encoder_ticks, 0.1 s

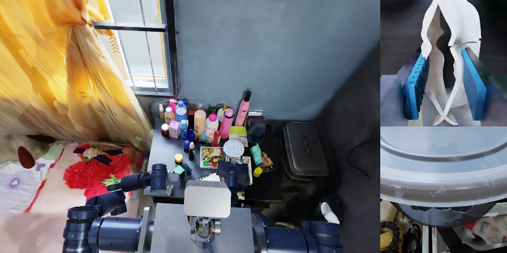R joints 107 -100 28 83 -53 -78 -107, 486 -181 106, 91 -12 -40, -13 -99 1, 91. L joints -114 -91 164 -118 -19 121 -83, 312 179 60, 12 -2 -99, -2 -100 2, 23. Camera -103 36 1265, 55 3 -83, 6 -100 1
3263,909,2363,2997,1448,1165,829,91,750,1008,3916,708,1828,3429,1108,23

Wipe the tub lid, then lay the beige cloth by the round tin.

3299,903,2381,2942,1460,1178,856,51,770,1018,3897,700,1845,3439,1135,0
